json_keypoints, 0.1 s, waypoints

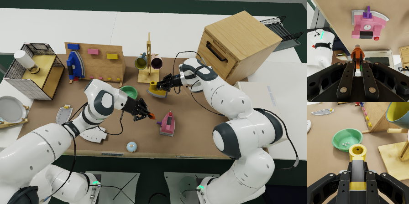R 594 -47 140, 10 84 -54, 98 -17 -9, 25. L 340 2 225, -9 -76 -65, 99 -12 0, 9. Camera -28 -24 1046, 48 1 -88, 3 -100 1
{"right": {"points": [582.2, -148.0, 204.1, 571.7, -43.5, 141.7, 616.1, -51.3, 137.6]}, "left": {"points": [350.4, 92.6, 302.2, 354.3, -0.1, 224.7, 325.0, 3.4, 224.6]}}

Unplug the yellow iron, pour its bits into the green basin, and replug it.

{"right": {"points": [580.5, -158.2, 160.1, 583.5, -55.6, 97.1, 603.4, -58.5, 96.5]}, "left": {"points": [349.5, 92.8, 302.5, 349.5, 0.8, 224.8, 329.3, 3.1, 224.8]}}
